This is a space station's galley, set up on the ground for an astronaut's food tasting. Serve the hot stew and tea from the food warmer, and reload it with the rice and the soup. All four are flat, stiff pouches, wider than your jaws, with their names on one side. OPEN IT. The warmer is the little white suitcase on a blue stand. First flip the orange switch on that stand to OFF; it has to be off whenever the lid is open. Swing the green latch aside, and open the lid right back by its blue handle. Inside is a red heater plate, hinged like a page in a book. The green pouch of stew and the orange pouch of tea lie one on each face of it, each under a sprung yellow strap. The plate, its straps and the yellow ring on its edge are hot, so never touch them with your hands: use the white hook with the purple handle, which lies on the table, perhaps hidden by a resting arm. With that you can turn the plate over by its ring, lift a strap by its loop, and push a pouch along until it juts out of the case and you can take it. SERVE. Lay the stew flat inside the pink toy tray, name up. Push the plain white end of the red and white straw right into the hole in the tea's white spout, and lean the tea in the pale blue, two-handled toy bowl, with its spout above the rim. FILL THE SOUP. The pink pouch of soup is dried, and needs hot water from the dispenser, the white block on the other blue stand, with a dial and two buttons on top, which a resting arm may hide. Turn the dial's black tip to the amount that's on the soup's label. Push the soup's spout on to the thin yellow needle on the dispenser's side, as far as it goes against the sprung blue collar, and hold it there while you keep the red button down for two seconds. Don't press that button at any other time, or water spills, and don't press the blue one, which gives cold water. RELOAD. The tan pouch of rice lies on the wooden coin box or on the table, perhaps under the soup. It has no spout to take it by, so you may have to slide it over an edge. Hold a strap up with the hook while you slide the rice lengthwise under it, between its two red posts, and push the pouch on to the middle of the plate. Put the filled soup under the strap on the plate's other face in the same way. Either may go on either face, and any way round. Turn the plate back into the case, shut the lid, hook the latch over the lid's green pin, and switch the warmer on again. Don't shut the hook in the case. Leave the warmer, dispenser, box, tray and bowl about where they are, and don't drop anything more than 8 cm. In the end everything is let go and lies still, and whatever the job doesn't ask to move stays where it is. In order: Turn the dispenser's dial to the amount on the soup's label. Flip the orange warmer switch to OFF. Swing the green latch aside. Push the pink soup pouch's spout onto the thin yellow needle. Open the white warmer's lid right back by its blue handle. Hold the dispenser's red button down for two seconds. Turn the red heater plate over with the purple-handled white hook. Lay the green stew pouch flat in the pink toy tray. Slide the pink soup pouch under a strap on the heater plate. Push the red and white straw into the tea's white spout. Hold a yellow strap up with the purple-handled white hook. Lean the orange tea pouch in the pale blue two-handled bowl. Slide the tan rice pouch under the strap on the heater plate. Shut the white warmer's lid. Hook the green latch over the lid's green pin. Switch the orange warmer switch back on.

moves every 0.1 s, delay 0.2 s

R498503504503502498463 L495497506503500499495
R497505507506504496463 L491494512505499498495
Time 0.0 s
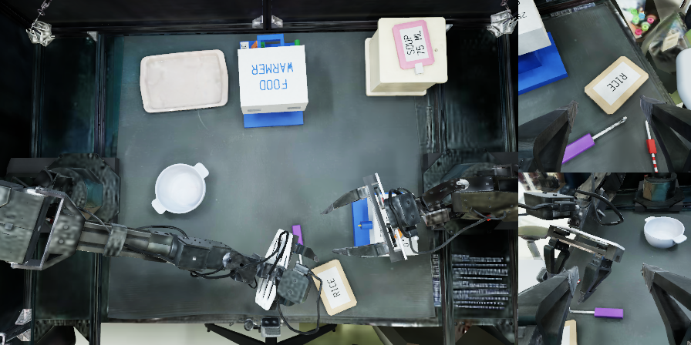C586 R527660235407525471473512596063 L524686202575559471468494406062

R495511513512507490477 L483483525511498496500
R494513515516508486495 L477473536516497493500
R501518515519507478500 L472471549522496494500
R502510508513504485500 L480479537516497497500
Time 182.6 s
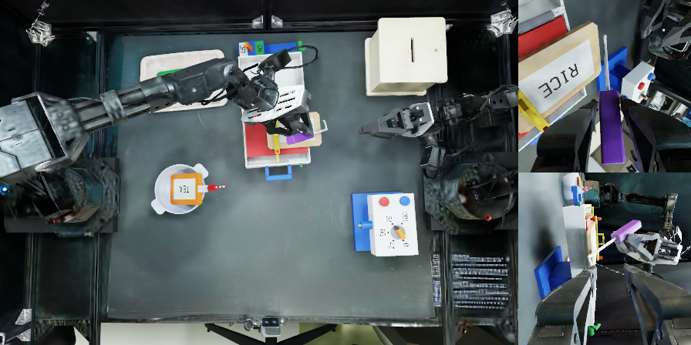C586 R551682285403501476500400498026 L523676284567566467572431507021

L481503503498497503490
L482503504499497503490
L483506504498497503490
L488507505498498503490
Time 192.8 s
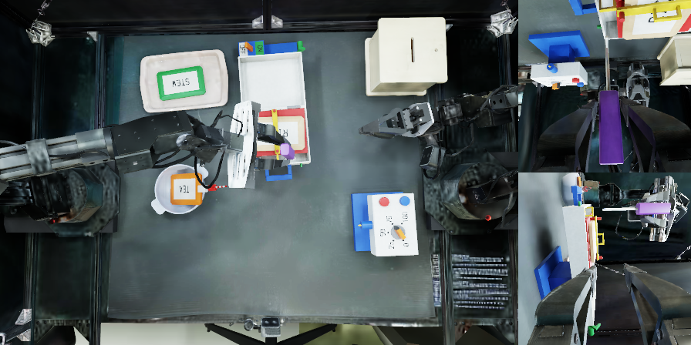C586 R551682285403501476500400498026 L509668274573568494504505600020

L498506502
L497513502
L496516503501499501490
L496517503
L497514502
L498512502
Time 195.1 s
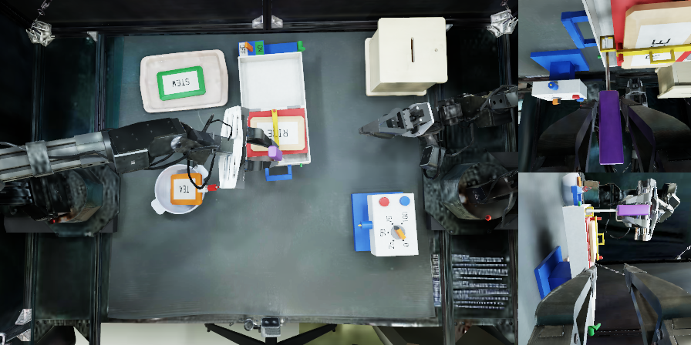C586 R551682285403501476500400498026 L503677275572569495503505600020

L501474503
L502464507
L502458510
L502453516501500497490
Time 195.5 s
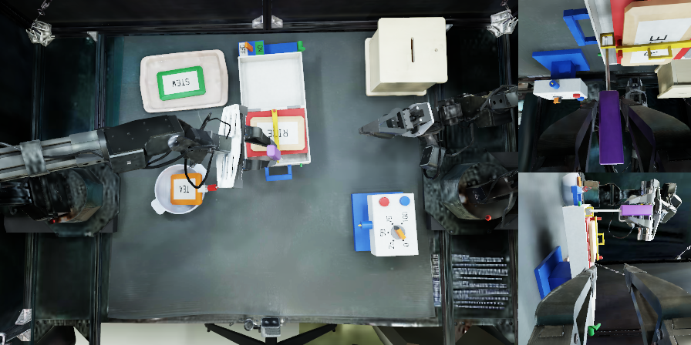C586 R551682285403501476500400498026 L502675275571570494503505600020

L502450521501499497490
L501452528501499496490
L500453532502499496490
L499458537502499496490
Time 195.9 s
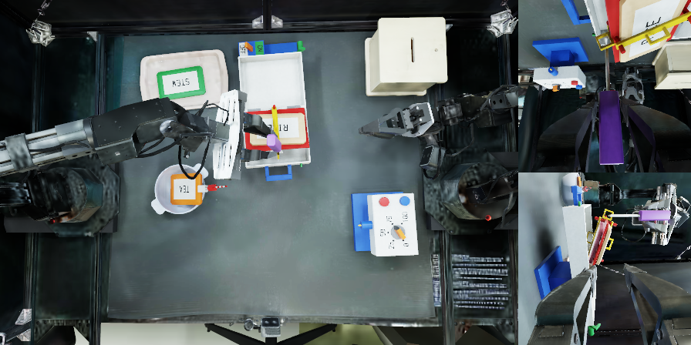C586 R551682285403501476500400498026 L502664279570571493504506600020

L499461540502499497490
L499469543501499497490
L500476543
L500483545
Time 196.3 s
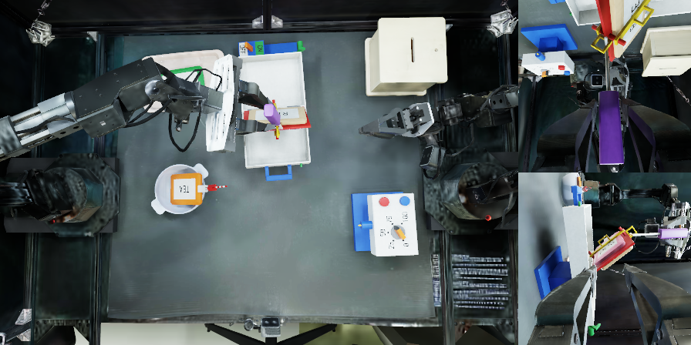C586 R551682285403501476500400498026 L501653290571570493504505600020

L499489545
L499496546
L498502545
L498508543
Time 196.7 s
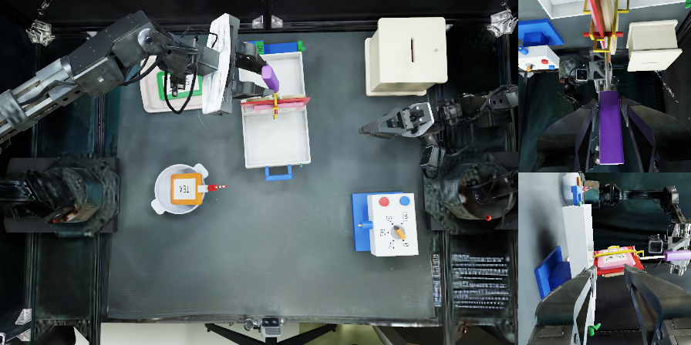C586 R551682285403501476500400498026 L501649304572569493504505600020

L499513540
L500518536
L500521532
L500523527
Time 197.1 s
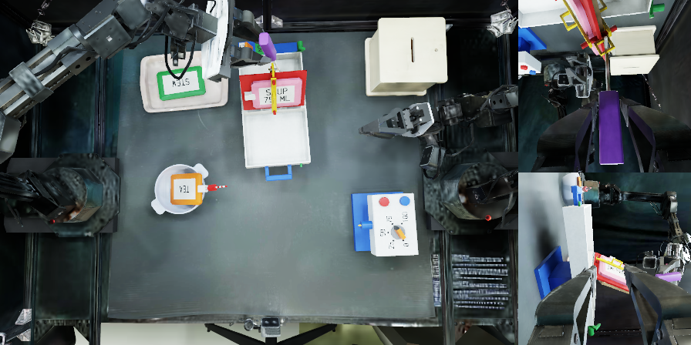C586 R551682285403501476500400498026 L500653319573569495503504600020

L501524523
L502524517
L501522513
L500522509
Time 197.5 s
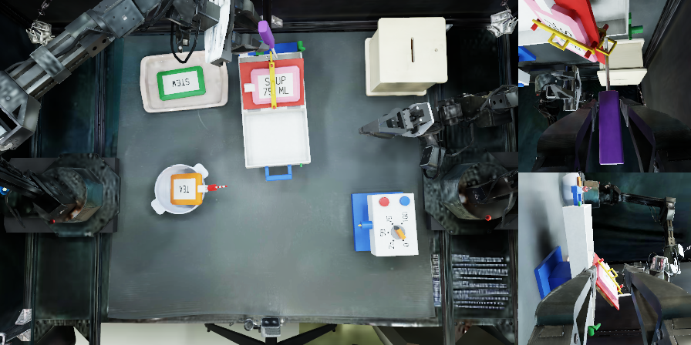C586 R551682285403501476500400498026 L499663329572569494504504600020

L500520505
L500516504
L500513502
L501509501
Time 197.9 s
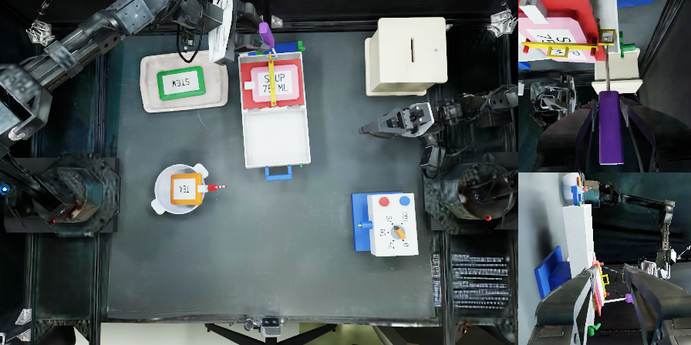C586 R551682285403501476500400498026 L499672332572569495504504600020

L501505500
hold
hold
hold
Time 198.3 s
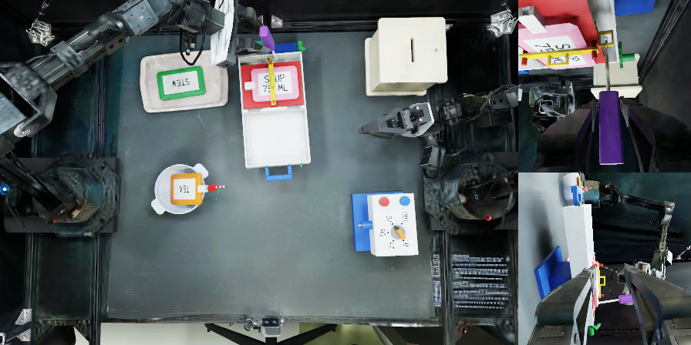C586 R551682285403501476500400498026 L500676332572569495503504600020

hold
L500498500
L500498500
L500498500
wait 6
L502498500501501500490
L505497500502501499490
L509497500
L513497500502502499490
L516498499502503499490
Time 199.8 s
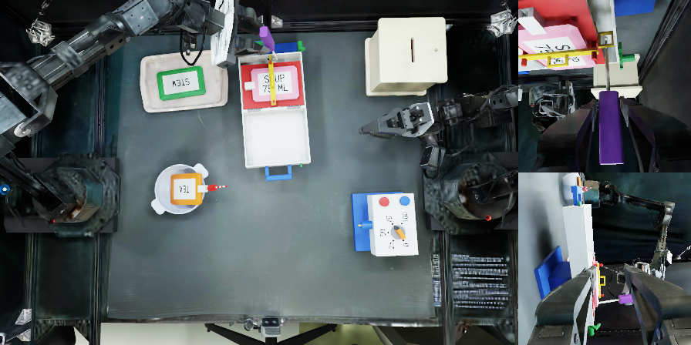C586 R551682285403501476500400498026 L500676333573568495503504600020

L518499497502503499490
L514499498
L509501497
L507495496501501499490
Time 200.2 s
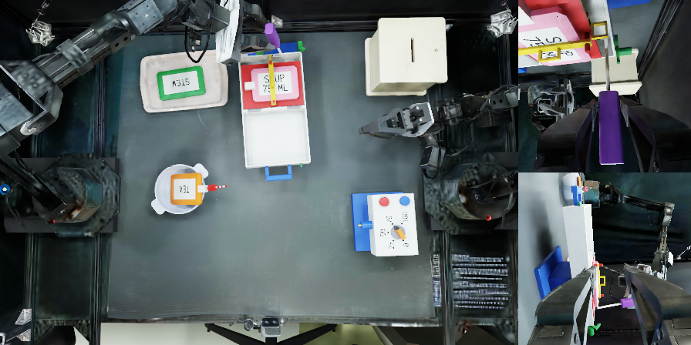C586 R551682285403501476500400498026 L503675334573568495505501600020

L505490496501501498490
L506475492502501495490
L505461489503500493490
L507454473496497491490
L510457459488494490490
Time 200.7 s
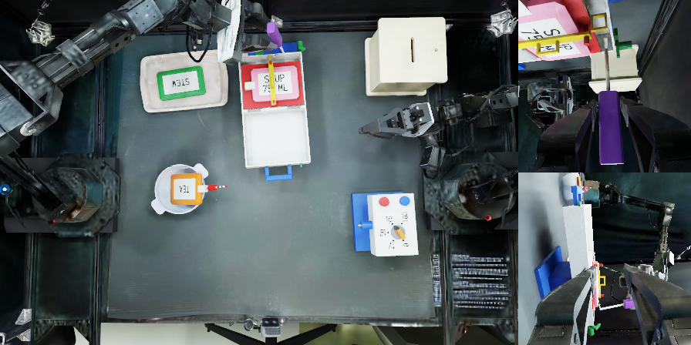C586 R551682285403501476500400498026 L504671333575566496505500600020

L514468439475491490490
L516478427465488490490
L516489419456486492490
L515496418452485495490
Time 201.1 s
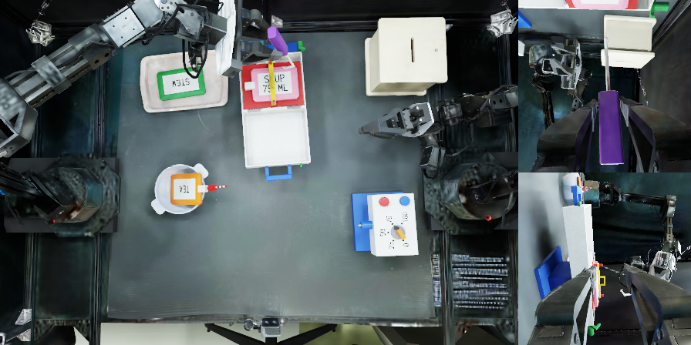C586 R551682285403501476500400498026 L506660319583555493495520598020

L513504419450485499490
L511509421449485502490
L510514422448485506490
L508517423448485508490
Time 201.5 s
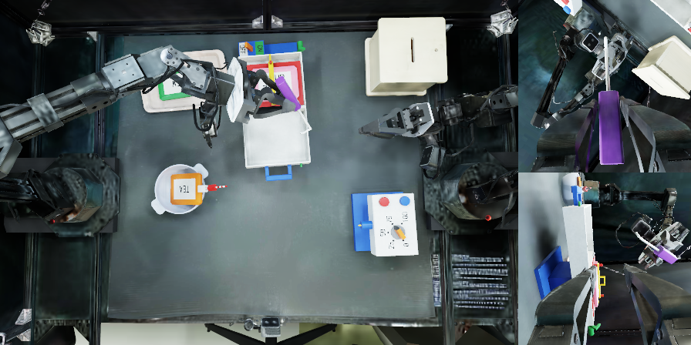C586 R551682285403501476500400498026 L511661289589542481481571567020

L507523424448485512490
L505528425449485515490
L504534428450484518490
L503541429451484521490
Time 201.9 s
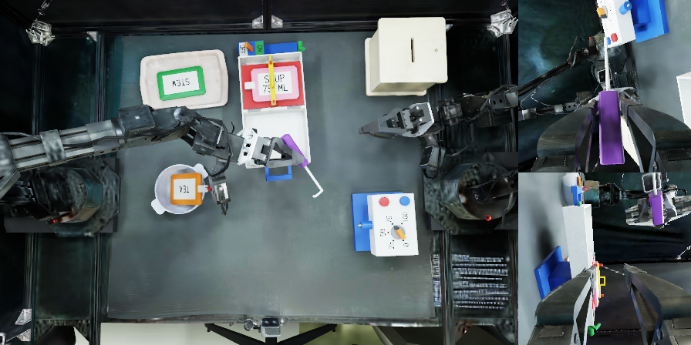C586 R551682285403501476500400498026 L513666261590535473465593507020

L501550432452483524490
L500554434454482526490
L498559437457481528490
L496563440460481529490
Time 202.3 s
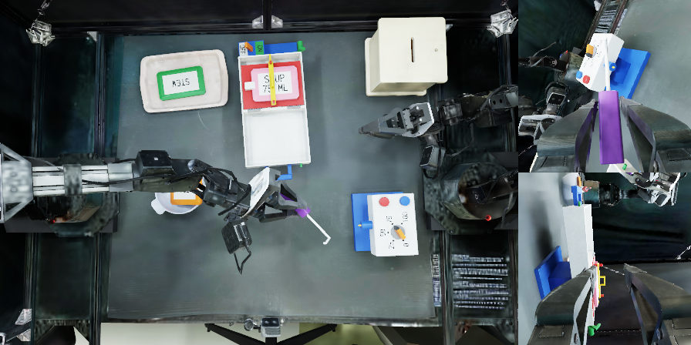C586 R551682285403501476500400498026 L515676235587538470451568446020

L495563449467482526490
L496560456473484522490
L497554469482488516490
L498548478488493511490
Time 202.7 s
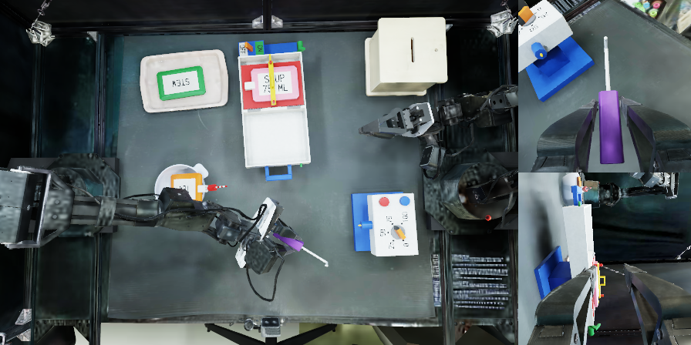C586 R551682285403501476500400498026 L515694217580551469455518413020

L500538487494497505490
L502530491497499501490
L502521492
L501515492
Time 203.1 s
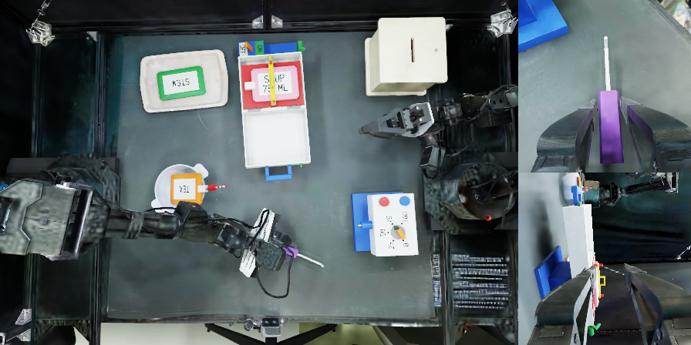C586 R551682285403501476500400498026 L515709212576557469463500407020

L501509492
L501506491
L501504491
L501503492
